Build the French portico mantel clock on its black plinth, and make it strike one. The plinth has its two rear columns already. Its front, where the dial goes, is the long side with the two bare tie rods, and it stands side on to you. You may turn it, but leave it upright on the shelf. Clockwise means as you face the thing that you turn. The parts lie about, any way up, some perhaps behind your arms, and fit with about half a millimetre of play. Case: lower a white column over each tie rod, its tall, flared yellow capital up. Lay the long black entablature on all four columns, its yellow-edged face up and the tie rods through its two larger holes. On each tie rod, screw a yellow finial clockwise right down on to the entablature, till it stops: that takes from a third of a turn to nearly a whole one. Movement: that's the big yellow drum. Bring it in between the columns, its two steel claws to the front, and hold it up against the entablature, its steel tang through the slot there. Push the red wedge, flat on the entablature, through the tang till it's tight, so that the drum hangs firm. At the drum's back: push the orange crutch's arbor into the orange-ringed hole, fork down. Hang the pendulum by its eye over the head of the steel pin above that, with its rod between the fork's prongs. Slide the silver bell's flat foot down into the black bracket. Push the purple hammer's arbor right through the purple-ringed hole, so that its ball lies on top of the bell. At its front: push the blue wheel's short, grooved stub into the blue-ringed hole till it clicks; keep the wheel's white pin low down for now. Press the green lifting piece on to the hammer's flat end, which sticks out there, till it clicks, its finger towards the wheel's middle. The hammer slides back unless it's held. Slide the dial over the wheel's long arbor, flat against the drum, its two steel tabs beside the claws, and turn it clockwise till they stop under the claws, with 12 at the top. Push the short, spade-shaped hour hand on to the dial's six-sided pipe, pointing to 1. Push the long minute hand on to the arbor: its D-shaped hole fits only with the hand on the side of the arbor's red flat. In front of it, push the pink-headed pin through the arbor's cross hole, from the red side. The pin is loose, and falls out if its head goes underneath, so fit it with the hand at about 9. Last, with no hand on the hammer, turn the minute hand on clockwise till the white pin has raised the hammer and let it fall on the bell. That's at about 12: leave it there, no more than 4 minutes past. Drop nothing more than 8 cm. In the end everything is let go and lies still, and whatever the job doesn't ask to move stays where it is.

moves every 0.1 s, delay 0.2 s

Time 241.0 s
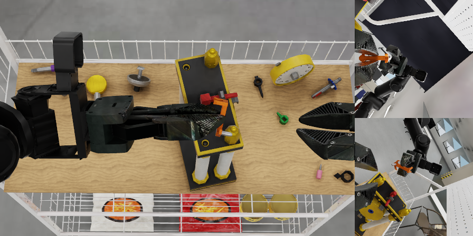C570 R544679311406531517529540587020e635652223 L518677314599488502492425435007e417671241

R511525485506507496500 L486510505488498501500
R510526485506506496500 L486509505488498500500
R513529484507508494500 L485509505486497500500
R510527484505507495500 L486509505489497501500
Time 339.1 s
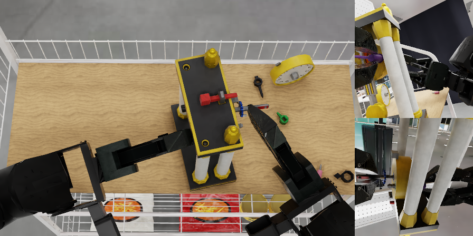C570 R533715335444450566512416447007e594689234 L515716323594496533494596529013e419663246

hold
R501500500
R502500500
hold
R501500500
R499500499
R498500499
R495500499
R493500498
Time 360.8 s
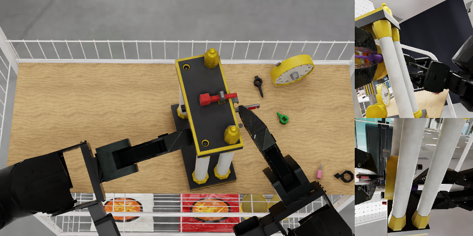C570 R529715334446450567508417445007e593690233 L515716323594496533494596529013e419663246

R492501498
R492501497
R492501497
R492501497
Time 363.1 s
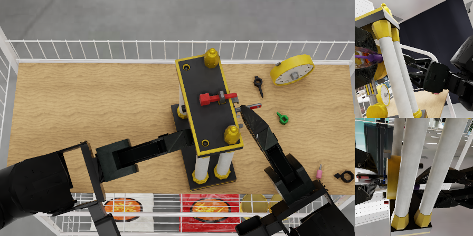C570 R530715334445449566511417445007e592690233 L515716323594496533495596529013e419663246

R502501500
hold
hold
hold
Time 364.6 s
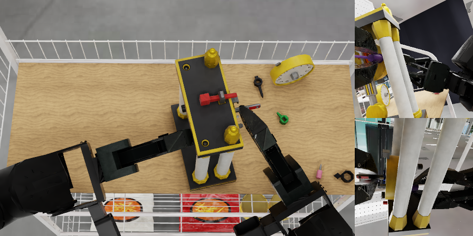C570 R529715334446450568509417445007e593690233 L515716323594496533494596529013e419663246

R495501498
R495501498
R495501498
R495500498
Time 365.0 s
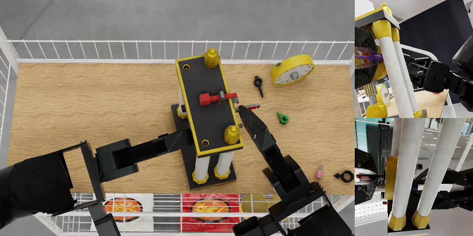C570 R529715334446450568509417445007e593690233 L515716323594496533494596529013e419663246

R495500498
R496501498
R498500499
R501500499
R502500499
R502500500
R503500500
R503500500
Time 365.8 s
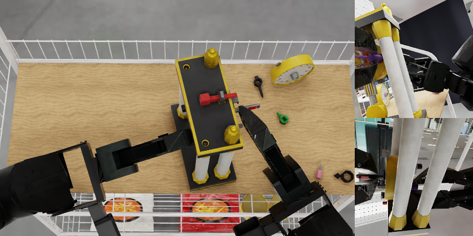C570 R529715334446450568509417446007e593690233 L515716323594496533495596529013e419663246

R503500500
R503500500
R503500500
R503500500
R503500500
R503500500
R503500500
R503500500
R503500500
R503500500
R501500500
R500500500
R499501499
R498501499
R498501499500500500514
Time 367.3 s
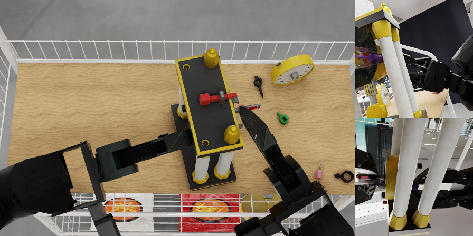C570 R529715334446450567510417446007e593690233 L515716323594496533495596529013e419663246

R498501499500500500509
R498501500500500500506
R499500500
hold
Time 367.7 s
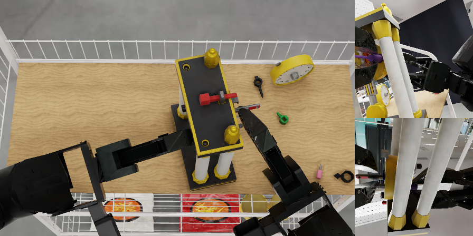C570 R529715334446450567509417445015e593690233 L515716323594496533494596529013e419663246

hold
R501501498
R503503496
R506506492
R507508490
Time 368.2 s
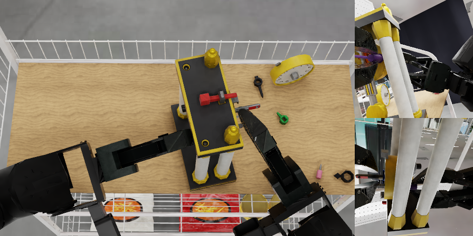C570 R529715333446450567509417445015e593690232 L515716323594496533494596529013e419663246

R507508490
R505506492
R503504495
R503503495
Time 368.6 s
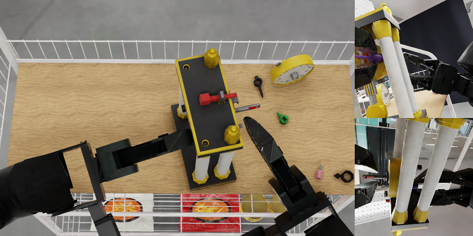C570 R532718330446450567509417445015e595691231 L515716323594496533494596529013e419663246

R504504495
R504504495
R503504495
R502503496
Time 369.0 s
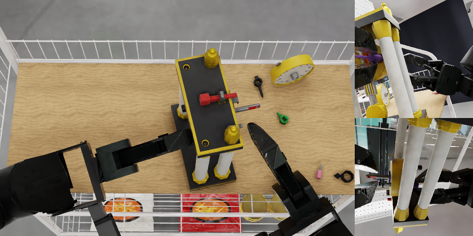C570 R534719328446450567509417445015e596691229 L515716323594496533494596529013e419663246

R500502498
hold
hold
hold
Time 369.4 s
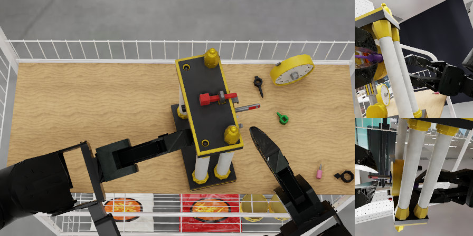C570 R534720327446450567509417445015e598691229 L515716323594496533494596529013e419663246

hold
R499498501492498499509
R500496502485497497509
R501490501484496497507
R497488501483496498500
R497489501483496498500
R497489501483496498500
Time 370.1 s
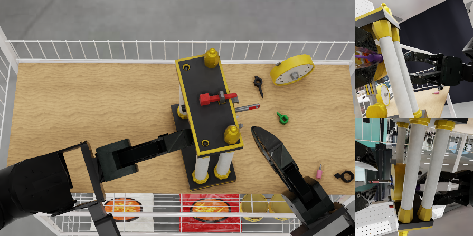C570 R535720328441469574506406465023e610685226 L515716323594496533494596529013e419663246

R498489502483496498500
R498488502484496497500
R498487503484496497500
R498487503484496498500
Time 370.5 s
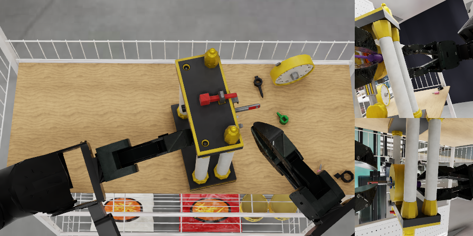C570 R535719328436493576501400492024e622675225 L515716323594496533494596529013e419663246

R499487503484497497500
R500488503484497497500
R499487503484496497500
R500488504484496497500
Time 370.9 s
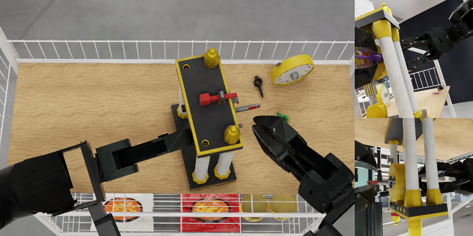C570 R534717329432517572495402518024e628666225 L515716323594496533494596529013e419663246

R495491508491498498500e498499505
R492496512e492508506
R491503509
R494503508
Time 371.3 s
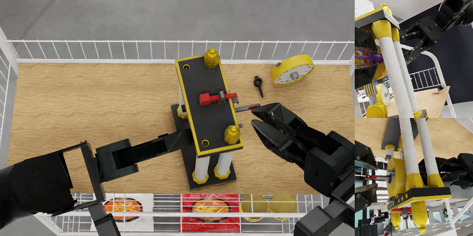C570 R533714331431532565490407535024e629662226 L515716323594496533494596529013e419663246

R496501506
R498500505
R499500504
R498500503
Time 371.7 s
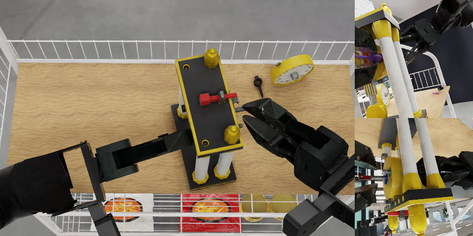C570 R530716333431532565490407536024e626665229 L515716323594496533494596529013e419663246

R499499502501500500483
R500499501501500500483
R500500500500500500488
hold
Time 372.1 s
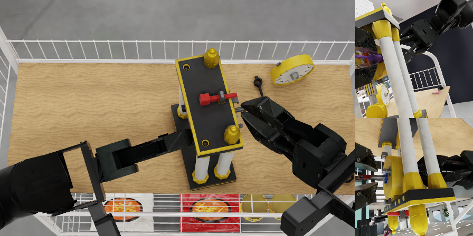C570 R530716334431531565490407535014e625665229 L515716323594496533494596529013e419663246

hold
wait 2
R499500499506500501500
R499499499512500503500
R499500499514500504500
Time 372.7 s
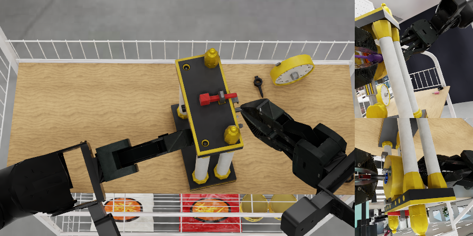C570 R530715334431530566491406533007e625666229 L515716323594496533494596529013e419663246

R499500498514499503500
R499500499514499503500
R499501499514500503500
R499501499514500503500
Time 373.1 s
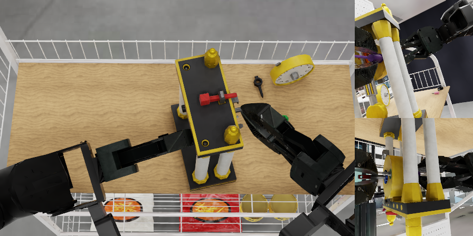C570 R530715334429512570495401513007e623669228 L515716323594496533495596529013e419663246

R499501499514500503500
R499501500514499503500
R499501500514499503500
R499501500513500503500
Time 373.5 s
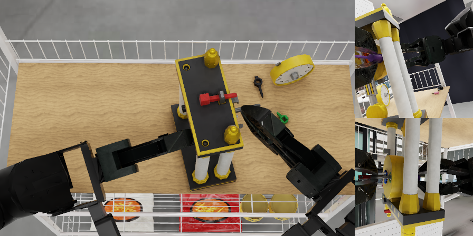C570 R530715334429494570500400491007e619675229 L515716323594496533495596529013e419663246

R499501501514500503500
R499501501508500502520
R500501501501500500520
R501499500500500500515
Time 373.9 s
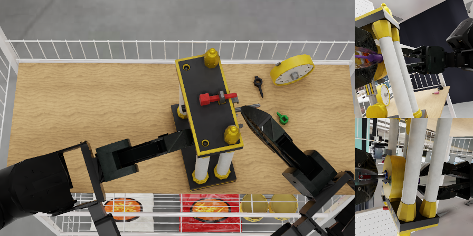C570 R529715334430477567505404472009e612680231 L515716323594496533495596529013e419663246

R501499500501500500505
hold
hold
hold
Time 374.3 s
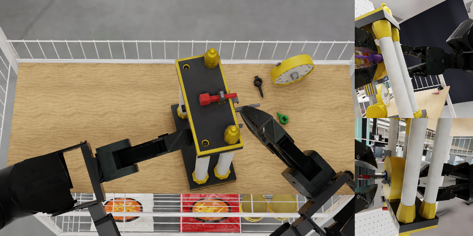C570 R529715334429476567505404472026e612680231 L515716323594496533495596529013e419663246

hold
R502500497
R505501495
R508503492
R508503491
R506502493
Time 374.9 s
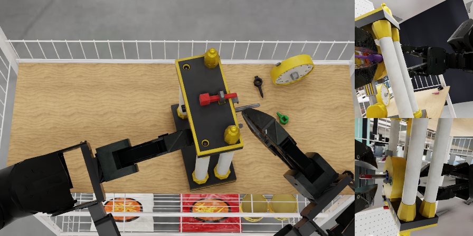C570 R531716333430476567505404471026e612680230 L515716323594496533495596529013e419663246

R505502494
R505501495
R506502495
R506501495
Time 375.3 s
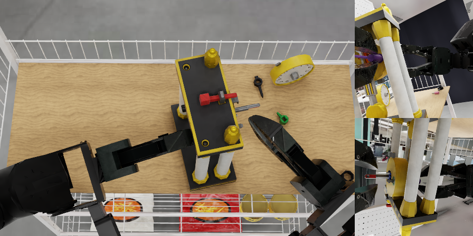C570 R533716330430476567505404471026e615680228 L515716323594496533495596529013e419663246

R505502494
R502501496
hold
hold
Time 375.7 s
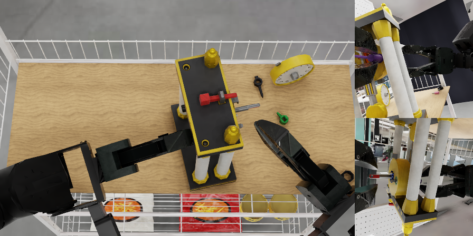C570 R536717329430476567505404471026e616679227 L515716323594496533495596529013e419663246

hold
R503503500495503506507
R505506501490507512507
R503508500489508513505
R502507500489508513500
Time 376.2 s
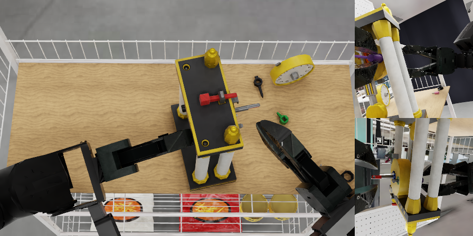C570 R537718329434476571510403476029e616680226 L515716323594496533495596529013e419663246

R504507500489508513500
R503507500489508514500
R503507500489508514500
R503506500489508513500
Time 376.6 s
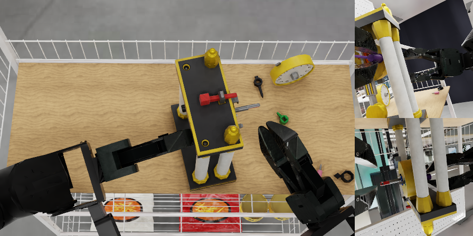C570 R539721329448478582526404490032e616684222 L515716323594496533495596529013e419663246

R504506501489508513500
R503506500490508514500
R503506500490508514500
R504506501489508514500
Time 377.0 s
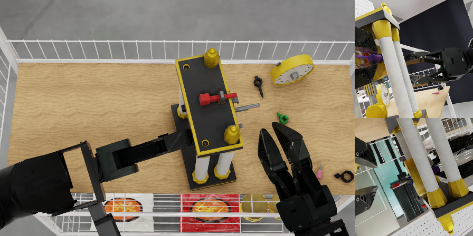C570 R541724330462484591543410502032e615687218 L515716323594496533495596529013e419663246

R504506501489508513500
R503506500489508513500e494510489
R503506500489508514500e493510489
R505506501490509514500
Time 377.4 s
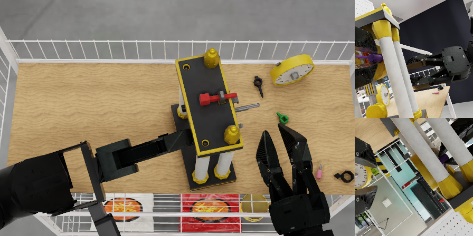C570 R544728330476494597560421510032e613689215 L515716323594496533495596529013e419663246

R504505501490508513500
R504505501490508514500
R504505501490508514500
R504506501489508513500
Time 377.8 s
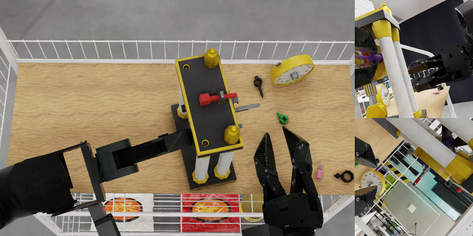C570 R546731330488507599576436513032e611693211 L515716323594496533495596529013e419663246

R505505501489509513500
R505503502490509514500
R504504502490508514500
R506505502490508513500
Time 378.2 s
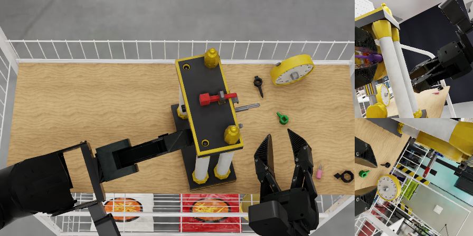C570 R548735330498523597588454513032e608695210 L515716323594496533495596529013e419663246

R505505501490509513500
R505505501490509513500e486509497
R505505502490509514500
R507506502490509514500
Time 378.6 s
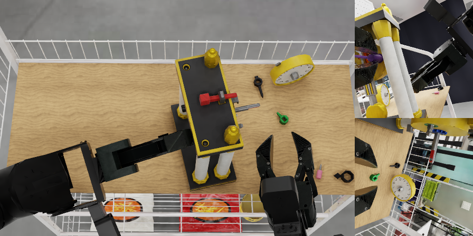C570 R549738330504539592596473507032e604697210 L515716323594496533495596529013e419663246

R507505503490509513500
R507507503489509513500
R505505506493506508500
R505503509498503503500
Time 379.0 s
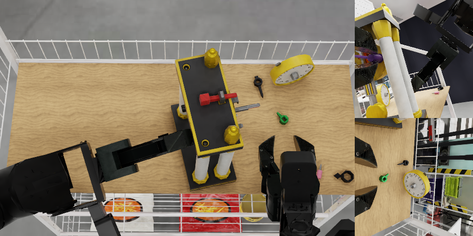C570 R551742330506555583600493498032e599700210 L515716323594496533495596529013e419663246

R502505507
R501505506499501502500
R501504506
R501504507499501502500
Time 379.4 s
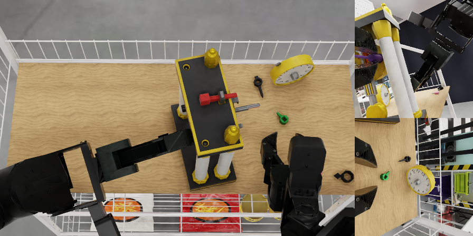C570 R552744333506559580600498494032e596700212 L515716323594496533495596529013e419663246

R501503506
R500500503
hold
hold
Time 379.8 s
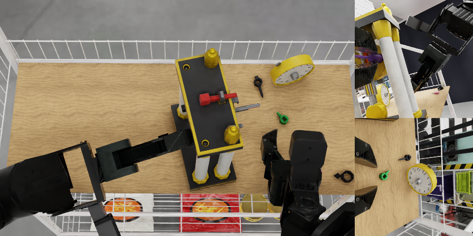C570 R553745335506560580600499493032e595700214 L515716323594496533495596529013e419663246

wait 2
R500504509500500501500
R501510516
R503512517
R502512514
R501509510
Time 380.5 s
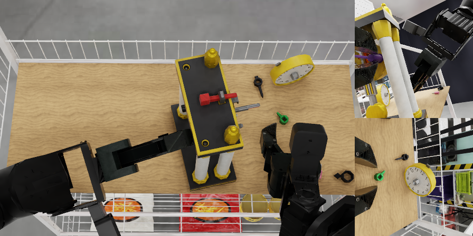C570 R553748339505560580600501493032e593700216 L515716323594496533495596529013e419663246

R501507506
R500504504
R500503503
R500502502
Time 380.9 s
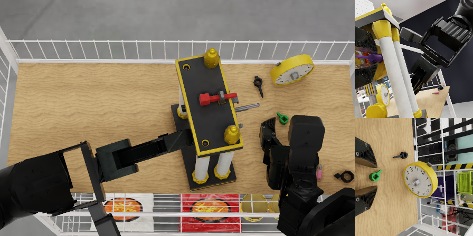C570 R553751343505560580600501493032e591699219 L515716323594496533495596529013e419663246

R500502502
R500501501500500500477
R499500500500500500477
R500501500500500500483e503498503
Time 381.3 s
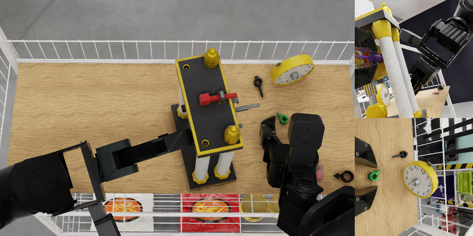C570 R553751343505560580600501493029e591699219 L515716323594496533495596529013e419663246

R500501500500500500494e504498503
R501501500500500500495
R500501500499500500495
R501496498499500500504
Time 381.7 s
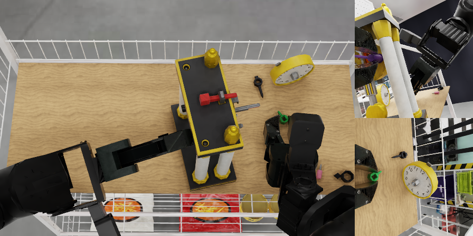C570 R553751344505560580600501493015e592698220 L515716323594496533495596529013e419663246

R501492497
R501483495
R500478492
R500484496
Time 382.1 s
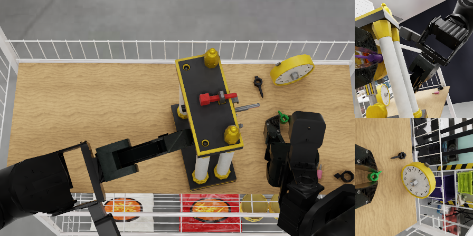C570 R553749343505561579600501493015e592698220 L515716323594496533495596529013e419663246

R500495499
R501501498
R501501499
hold
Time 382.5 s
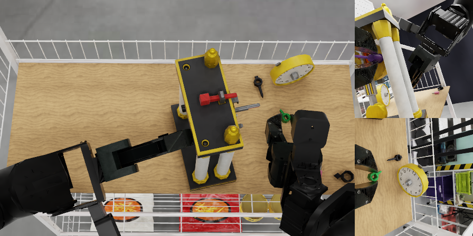C570 R552744341505561579600501493015e594698219 L515716323594496533495596529013e419663246

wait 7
R502493491
R503486482
R502492475501501500500
R502501473
R501507473
R502503480
